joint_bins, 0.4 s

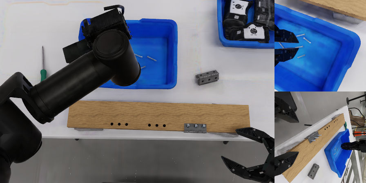R joints 26 -87 37 -117 -36 -20 3, 240 -204 88, 42 71 -57, 86 -51 0, 80. L joints -50 17 -63 -84 148 -75 77, 493 100 69, 8 -9 -99, 93 37 4, 13. Camera 152 5 854, 29 6 -95, 4 -100 -5

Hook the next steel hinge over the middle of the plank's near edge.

128 128 128 128 128 128 128 195 120 107 129 168 131 120 125 33
